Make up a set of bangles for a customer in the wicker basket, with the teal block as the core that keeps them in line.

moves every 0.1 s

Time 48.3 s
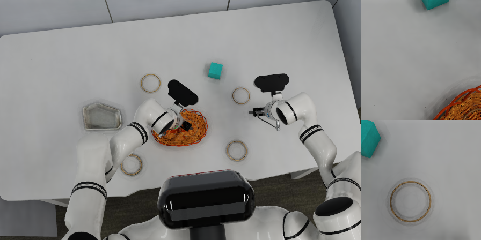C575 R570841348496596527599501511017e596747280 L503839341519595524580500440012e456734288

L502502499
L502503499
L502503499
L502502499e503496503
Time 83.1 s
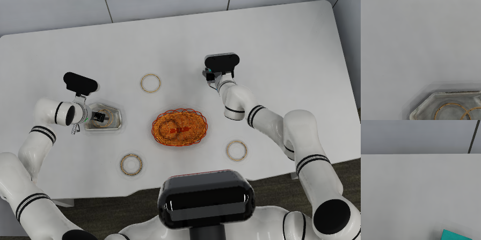C575 R533832383493578562599500510061e568736300 L435829345509596526595500468002e415724277

R499504499 L498506503
R498503499 L498506504500498499498
R499504500 L497507504
R499504500501500500500 L496508504
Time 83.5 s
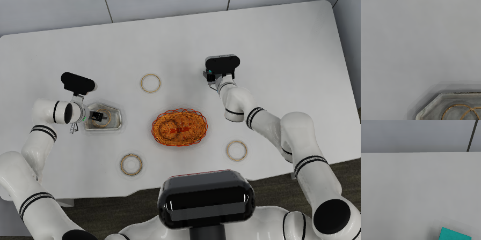C575 R534834383494578562600500510061e567737299 L433832346509596526595500470002e417726278

R497503500 L498507504
R497502500 L499505503
R497501500 L500505502
R497501500 L499505502
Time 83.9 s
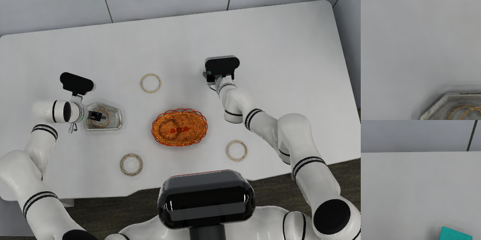C575 R533835383494577563600500510061e565737298 L432834347509596526595500470002e420728279

R497502500 L499505503
R498502500 L499505503
R497501500 L500505502500499500498
R497501500 L500504502
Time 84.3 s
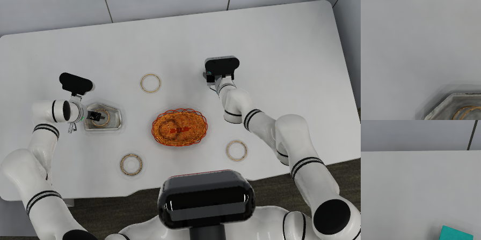C575 R533836383494577563600500510061e564737298 L431836347508596526596500470002e422729280

R497501500 L501503502
R497501499 L501502502
R497501500 L501503501
R498501500 L501503501
